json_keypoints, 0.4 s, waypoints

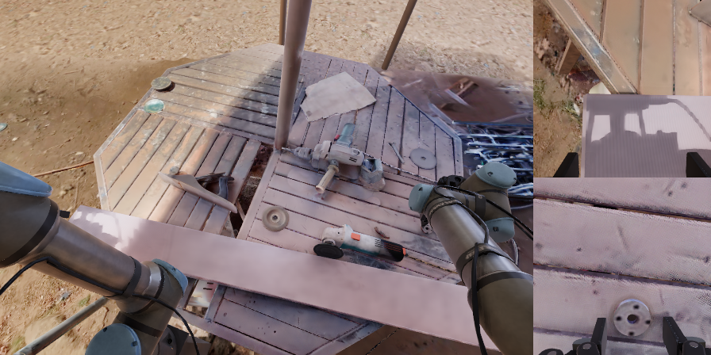R 651 -417 38, 0 0 -100, 14 -99 0, 51. L 245 751 102, 35 -39 -85, 7 -89 44, 87. Camera 125 2 901, 51 18 -84, 33 -94 0
{"right": {"points": [651.6, -416.8, 157.5, 646.4, -381.9, 37.5, 656.2, -451.7, 37.5]}, "left": {"points": [202.8, 798.0, 203.3, 249.1, 702.8, 125.4, 241.4, 798.7, 77.7]}}

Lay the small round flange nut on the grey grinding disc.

{"right": {"points": [651.1, -416.1, 133.3, 645.8, -381.5, 13.3, 655.5, -451.0, 13.3]}, "left": {"points": [202.7, 798.1, 203.3, 249.1, 702.9, 125.4, 241.4, 798.7, 77.6]}}
